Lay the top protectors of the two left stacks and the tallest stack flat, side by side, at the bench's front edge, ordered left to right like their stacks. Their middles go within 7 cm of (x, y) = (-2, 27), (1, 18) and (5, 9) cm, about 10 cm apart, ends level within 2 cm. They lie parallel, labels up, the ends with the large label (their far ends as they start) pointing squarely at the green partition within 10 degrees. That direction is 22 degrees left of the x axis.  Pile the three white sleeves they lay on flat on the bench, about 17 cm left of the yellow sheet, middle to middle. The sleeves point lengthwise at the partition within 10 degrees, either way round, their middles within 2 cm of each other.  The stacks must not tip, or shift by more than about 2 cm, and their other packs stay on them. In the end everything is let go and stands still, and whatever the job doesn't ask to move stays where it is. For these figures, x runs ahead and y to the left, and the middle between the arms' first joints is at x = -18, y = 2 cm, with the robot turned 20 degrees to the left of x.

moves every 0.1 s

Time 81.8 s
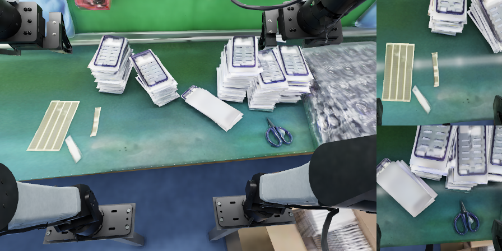C556 R555565347496586550600499509098 L429567337498588548600498507098

R499505509499502499486 L501507512499500500485
R499510518498503498486 L502513524498501501485
R498515527497505498492 L503520536497501501492
R497518531497506497500 L502523541497500502500
R498516530498507497500 L501522539498499502500
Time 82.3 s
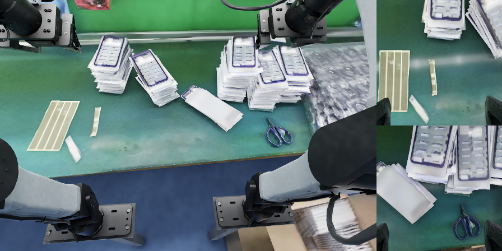C556 R554570354500588547600497506084 L431573347499589545600499504084

R499515529499507497500 L501520539499499503500
R500515529499508497500 L501520539499499503500
R499514529499508497500 L501519539
R498514530499508497500 L500517541500500503500
R498512532499507496500 L500515542500500503500
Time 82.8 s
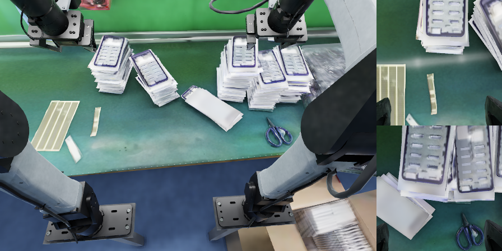C556 R553578365506590542600494499084 L432583362498591540600501503084

R499509531500507496500 L501513541
R499510531500507496500 L502515540500500503500
R499511530499508496500 L502517539499500503500
R498511529499507497500 L502516539499500503500
R498512529499507497500 L502518539499500503500
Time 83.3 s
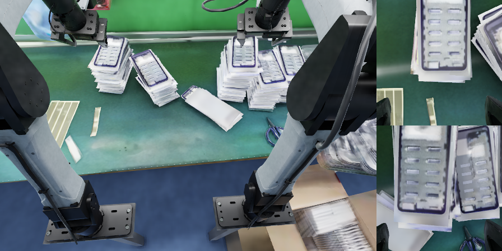C556 R553584377513591539599490492084 L433591378496592539600504501084

R498513528499507496500 L502519539498500503500
R498513528498507496500 L502518537498500502500
R497512527499506496500 L502517535498500502500
R498511522498506497500 L502517527497500502500
R499510516498505497500 L503515520496500502500
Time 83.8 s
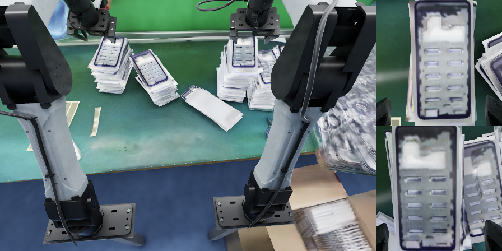C556 R552590389518591537598487485084 L434598394495592539600506500084

R499508512498504497500 L503514514496499502500
R499507508497503498500 L503513510496499501500
R499506505497502498500 L502511505496499501500
R499505503497502498500 L501510504496499501500
R499506501497501498500 L501509503496499501500
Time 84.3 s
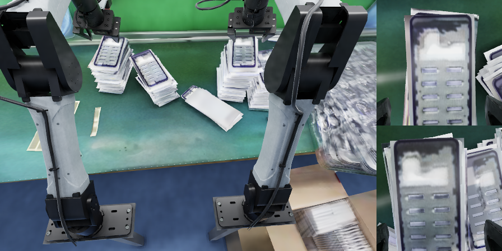C556 R552592393520591536597486483084 L434601400494592539600506500084

R498506502498501498500 L502509504496499501500
R498506502 L502510503496500501500
R497506504 L503511502496500500500
R497505505 L502511501496500500500
R498504503 L502509499496499500500
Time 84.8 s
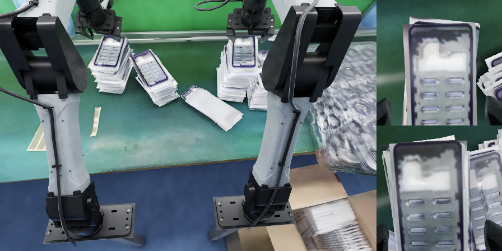C556 R552593395520591535597485482084 L435602403494592538600507500084

R498503501 L502507498496499500500
R498502500 L502506496496500500500
R498502500 L502506496496500501500
R498502500 L502507495496500501500
R499502500 L502507496497500501500
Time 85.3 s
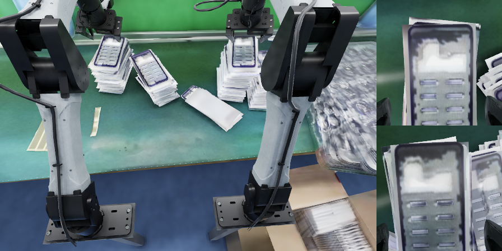C556 R551594395521591535597485482084 L435602403494593537600507500084

L502506496
R501501498 L501505497
R500500498 L500504497
L499502498
hold
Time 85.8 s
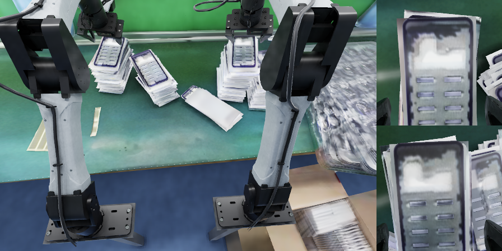C556 R551594395522591535597484482084 L435605402493594535600507500084

hold
L500495502
L500494502
L500494502
L500494502
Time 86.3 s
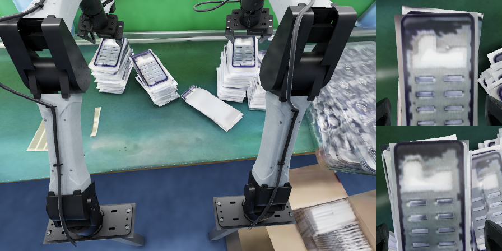C556 R551594395522591534597484482084 L435605402493594534600507500084

L500494501
L500495501
L500495501
L500495500
L500495500
L500495500
L500495500
L500495500
L500495500
L500496500
L500497500
hold
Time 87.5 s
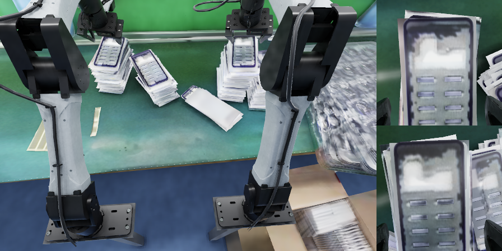C556 R551594395522591534597484482084 L435604402493593536600507500084

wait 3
R500506501498500500500 L500507500498500499500
R501511501 L500513500497500499500
R501511501497500500500 L500514500497500499500
R501512500497500500500 L500520499495500499500
R501513500496500500500 L500522499495500499500
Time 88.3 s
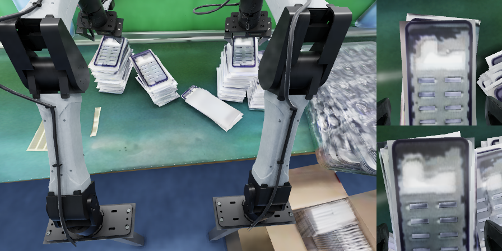C556 R551597395522592532597483483084 L435603402493593537600507500084

R501512500496500500500 L500524499494499499500
R501512500497500500500 L499526499494499499500
R501510500497500500500 L499529499493500499500
R501506499 L499529499493500499500
R501507499 L500531499493500499500
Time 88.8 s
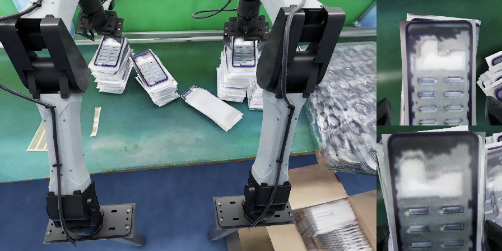C556 R551600396522593529597482483084 L435603402493593537600507500084

R501507500 L500532499492500499500
R502507499498500500500 L499533499492500499500
R502508499 L499533499492500499500
R501507500 L499530499493500499500
R501506499 L499527499493500499500
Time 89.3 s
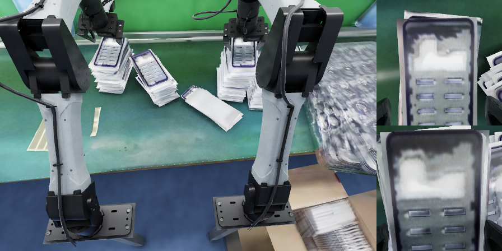C556 R551602396522593528597482483084 L435605402493593535600507500084

R501505499 L500527499493500499500
R502503499 L500527499493500499500
R502503499 L499527498493500499500
R501503499 L500523498494500499500
R501502499 L500514498496500499500
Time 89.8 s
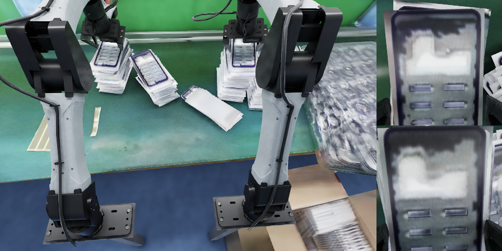C556 R551603396522594527597482483084 L435611402493595531600507500084

L501506498
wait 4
L500501499
hold
hold
L501498501
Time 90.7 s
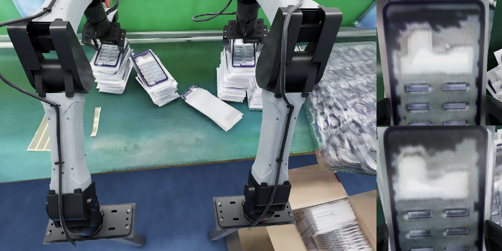C556 R551603396522594527597482484084 L435613402493596529600507500084

L501498501
L500497501
L500497501
L500497501
L500497501
L500497501
L500497501
L501497501
L500497501
L500497501
L500497501
L501498501
L500498501
L500498501
L500498500
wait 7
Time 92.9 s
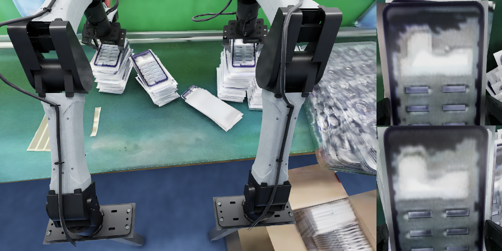C556 R551603396522594527597482484084 L435612402494595529600507500084

R500499500500500500485 L500499500500500500486
R500499500500500500485 L500498500500500500486
R500499500500500500493 L500499500500500500492
R501499500500500500495 L500499500500500501494
R501499500500500500495 L499499500500500501494
R500499500500500500495 L499499500500500501494
R499499500500500500505 L499499500500500500504
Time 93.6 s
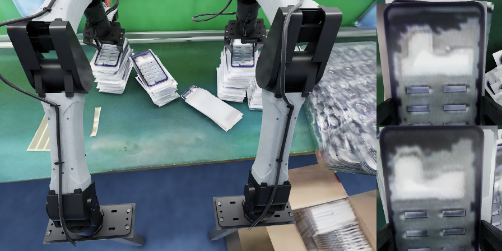C556 R551603396522594527597482484075 L435612402494595530600506500076

L499499499
hold
hold
hold
R500492500502500500500 L500494499501500501506
R501485500504500501500 L500487499503500501500
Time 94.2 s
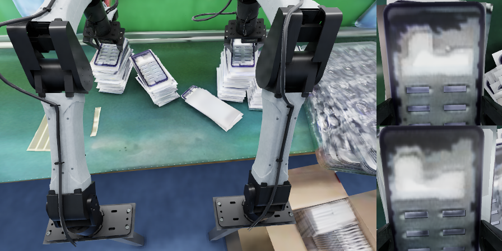C556 R551603395522594527597482484075 L435612402494595530600506500076

R496477495504500501500 L501477493
R490468490503500501500 L501469488
R480469480 L503474475
R471477472502499501500 L504484465499499500500
R465488465500498501500 L505492460
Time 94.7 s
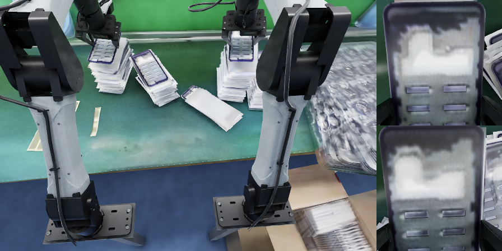C556 R545594391520593531598484484075 L436602392494595530600506500076

R465496464498497501500 L505494465501498499500
R469501467498498502500 L506496469502497499500
R471504469498498502500 L507499470502497499500
R470506468499498503500 L508501469502497498500
R467506469500497503500 L508503468501497498500
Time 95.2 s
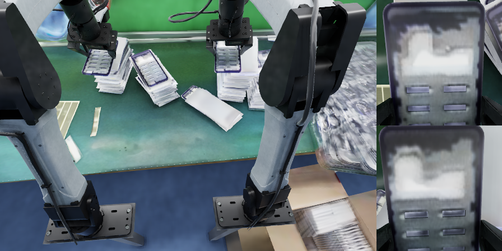C556 R533594377517595527598485491075 L438600376494596529600505502076

R466506470501497504500 L507504468501497498500
R467508472501497504500 L508506468501497498500
R468512472501498505500 L508509466501497498500
R469514472501498505500 L508511466500497498500
R469516472501498505500 L508514467500497498500
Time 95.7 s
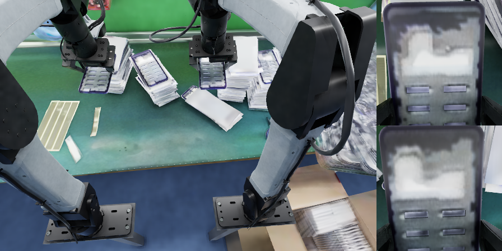C556 R520598364512596527599488497075 L440600359495596528600504505076

R470518473501497505500 L508517469500497498500
R471519474501497505500 L508520469500497498500
R473522474500498505500 L507523470500497498500
R473524474501498505500 L507525471500497498500
R474525474501498505500 L507527473500497498500
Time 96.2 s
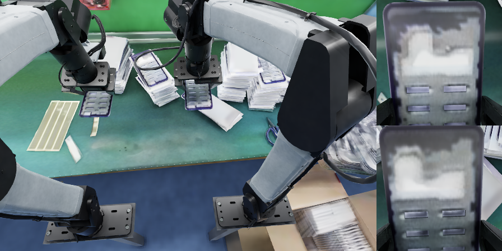C556 R510607351507597525600492504075 L442607344495596527600503507076

R475528475501497506500 L507530475500497498500
R476529477501497506500 L506532477500497498500
R477530478501498506500 L506533478500497498500
R478531478501498506500 L506535480500497498500
R478533479501498506500 L506537482501497498500
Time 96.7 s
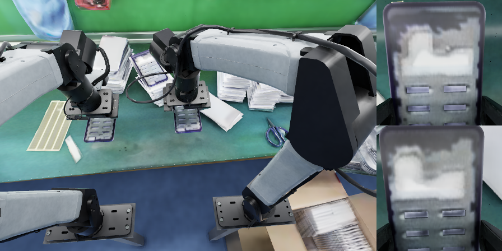C556 R503619340502597523599496510075 L443619332496597525599502510076

R480533480501498506500 L505538484501497498500
R482533484501499505500 L504537488
R484530488502500504500 L504533494
R487527491502501504500 L504529498
R489525493502501503500 L504524500
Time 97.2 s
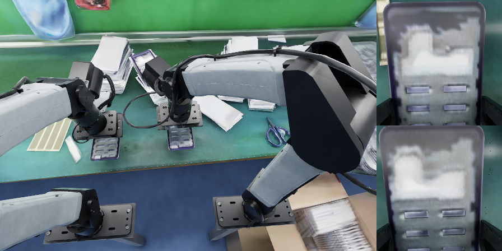C556 R498629334498597524599499512075 L444631326496597525599501512076

R492524494 L503521500
R494520495 L502516500
R496519496 L502515500
R499519497 L502515500
R500519497 L502516499
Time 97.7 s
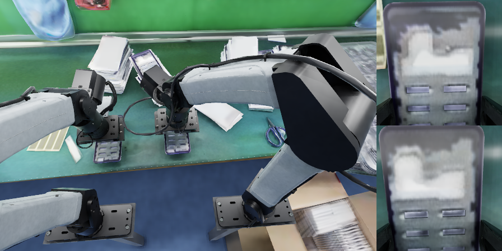C556 R496634333495597525599502511075 L445635326497596528599500512076

R501520496 L502517498
R501520496 L502518497
R501519496 L502518497
R501515496 L501515496
R501512496 L501512497
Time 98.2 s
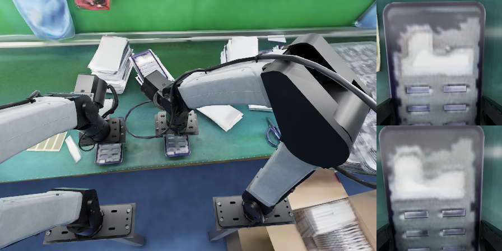C556 R496637333495597525599502511075 L445638326497596528599500512076

R502511496 L501510497
R502511495 L501510496497500499500
R503511495 L501510495497500500500
R503509496 L501510495497500500500
R502505498500500498524 L501509495497500500523
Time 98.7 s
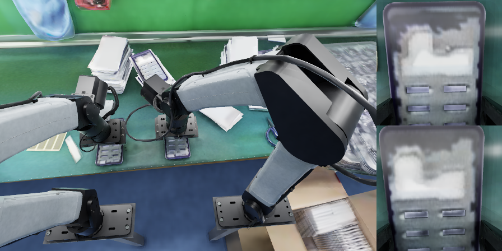C556 R496639332496597524599501511080 L445639326497596527599500512080

R501501500501500499524 L501505498498500500523
R501500501501500499515 L501502500499500500514
hold
hold
hold
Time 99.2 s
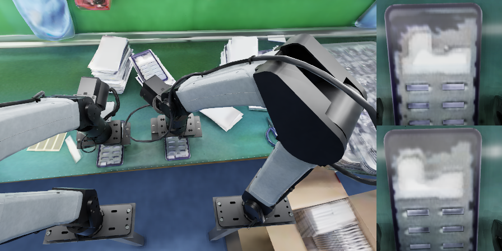C556 R496639332497597525599500511098 L445640325497597526599500512098

hold
hold
R501485500 L500487500
R501471500 L500475500
R510455512501501500500 L498461513
R518442523502503500500 L497453525502501500500
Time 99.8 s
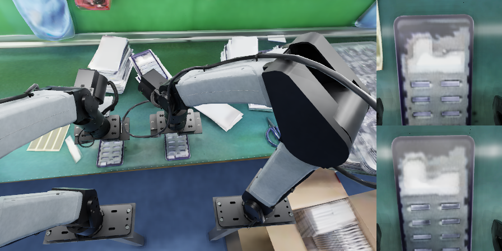C556 R496633334498597525599500510098 L445633328497596527599500512098

R527446528503504499500 L495460530502501501500
R532456527502504497500 L494472527499502502500
R532466521501502495500 L492481523498502502500
R531467521501501495500 L491481524498502503500
R529465523502501496500 L491478528500503503500
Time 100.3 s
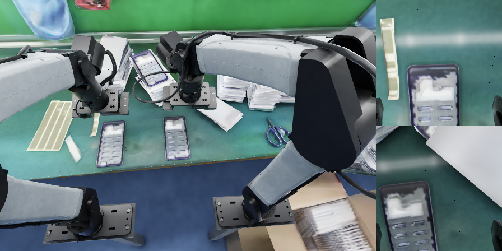C556 R507619346502596528600497502098 L445622341497596529599500510098

R529464524503502496500 L491476530501503503500
R529465524503502496500 L490476529501503503500
R529467524502502496500 L490477528501502503500
R528469524502502495500 L490477527500502503500
R529472525501502495500 L489477528500502503500
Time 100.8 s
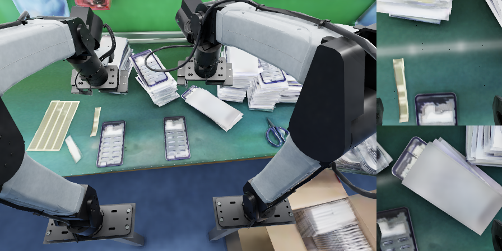C556 R517606357507594533600494495098 L444614355496595532600502507098

R529474525501502495500 L488477528500502504500
R530474526501502495500 L488478527500502504500
R531476527501502495500 L488480528500502504500
R531479528501502496500 L487481529500502504500
R531481528502502496500 L486483530500502504500
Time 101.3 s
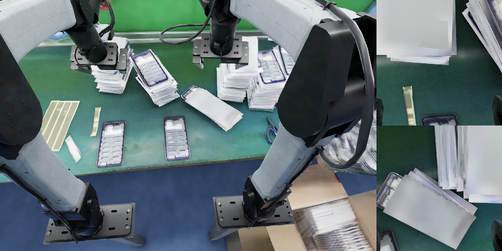C556 R528598369514593534599490488098 L442606369496594535600503505098

R532485529502502496500 L485486530500502504500
R531486530502502496500 L485488531500502505500
R532488532502502496500 L485491531500502505500
R530491531502501497500 L485494530500501504500
R527493527501500497500 L485497526499501504500
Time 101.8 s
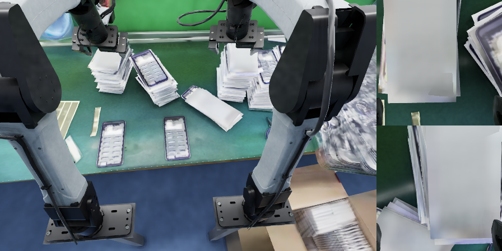C556 R541595381519591536597486482098 L440602383495593537600505502098

R523494522 L485498522499500503500
R518494518501499498500 L487499517499500503500
R515495514 L488498513499500503500
R511495511 L488498509499500503500
R510495510 L488498508
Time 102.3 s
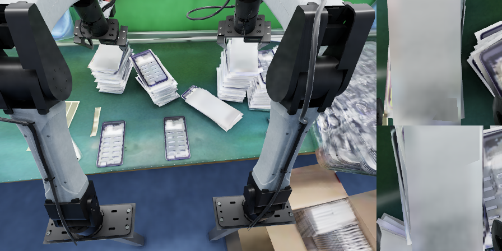C556 R547594388522591536597484481098 L439602390494592538600506502098

R509495509 L488499506
R509495509 L488500506
R509495508 L488500507
R508496509 L488500507
R507496508 L488500507
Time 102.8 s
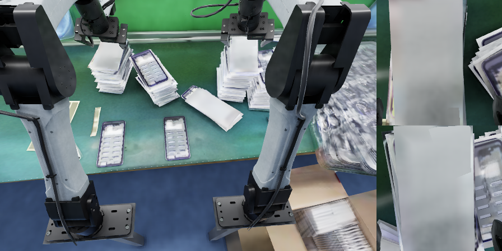C556 R550594390522591536597483481098 L439602393494593538600506501098

R504496506 L489500503
R503496503 L489499501
R501496502 L490499500
R501496502 L490498500
R501496502 L490498501
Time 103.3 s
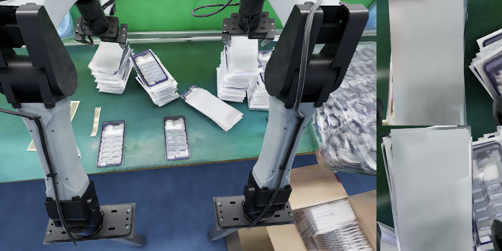C556 R550594391523591536597483482098 L438602394494593537600506501098

R501496502 L490498501
R501496502 L491499501
R500498501 L494501500
L497501500
hold
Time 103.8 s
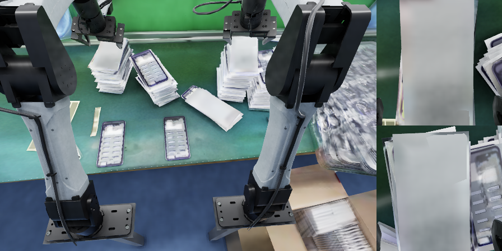C556 R551593392521591537597485483098 L436602394492593537600508502098

hold
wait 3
R502507501498501500500 L500507500499500500500
R503513502497501500500 L499513501497500499500
R504518503495501500500 L499519501496499499500
R504517503496501500500 L499521501495499499500
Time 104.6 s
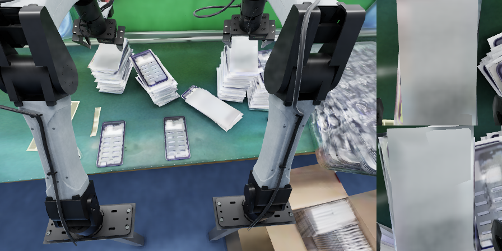C556 R551597392521592533597484483098 L435606394492594534600508502098

R502513502497501500500 L499516500496500499500
R501509501498501500500 L500511500
R500508501498500500500 L500509500498500499500
R500509501 L501509500
R500510501498500500500 L501511500497500499500
